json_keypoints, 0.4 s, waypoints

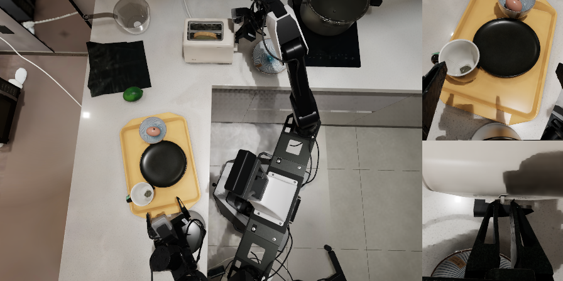R 376 -553 133, 52 20 -83, 37 -93 1, 10. L 345 184 247, 70 -51 -50, -59 -81 0, 101. Camera 237 52 1011, 7 -16 -98, -92 -40 0
{"right": {"points": [314.3, -576.5, 233.3, 370.8, -539.1, 133.1, 381.9, -566.7, 133.5]}, "left": {"points": [261.1, 245.2, 307.0, 309.8, 135.2, 247.2, 380.8, 232.7, 247.5]}}

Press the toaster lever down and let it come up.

{"right": {"points": [316.1, -575.8, 215.1, 371.8, -536.9, 115.1, 383.0, -563.7, 115.1]}, "left": {"points": [261.0, 245.2, 307.0, 309.6, 135.1, 247.2, 380.9, 232.8, 247.5]}}
